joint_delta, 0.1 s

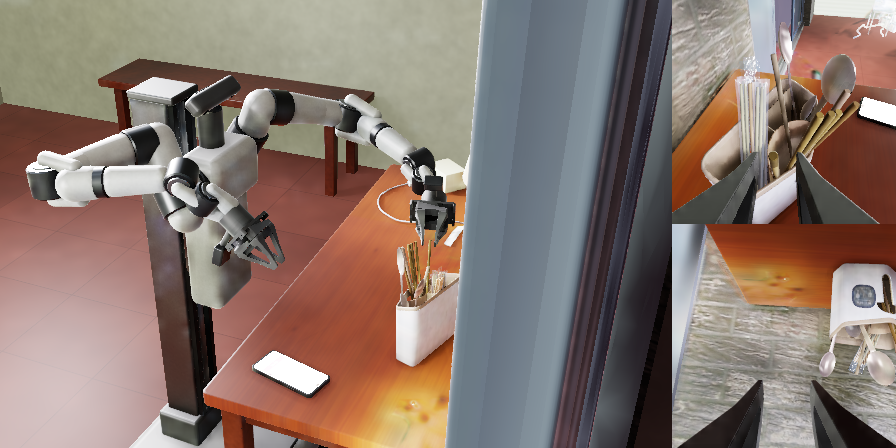R joints -132 111 -109 -138 -73 -43 -27, 333 -259 253, 78 -2 -63, -3 100 -7, 29. L joints -58 51 -52 -100 60 9 -41, 567 10 214, 24 -92 -31, -97 -25 -1, 24. Torso joints 480. Base. Camera 1037 -1513 1133, -36 80 -49, 91 41 0

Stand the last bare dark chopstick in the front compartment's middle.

R500500500500500500500501 L502496500501499500502476 B500500500
